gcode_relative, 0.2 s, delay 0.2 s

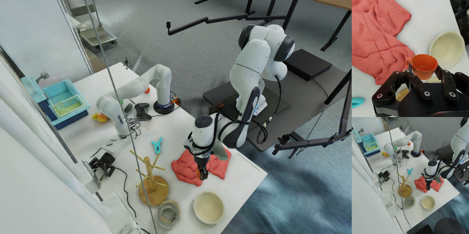R 585 243 137, 5 19 -98, 39 90 19, 57. Camera 912 525 1049, -35 -55 -76, -85 53 0

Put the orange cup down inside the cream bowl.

G91 G1 X4.3 Y19.9 Z0.0 A0.6 B0.2 C1.2 S16.7
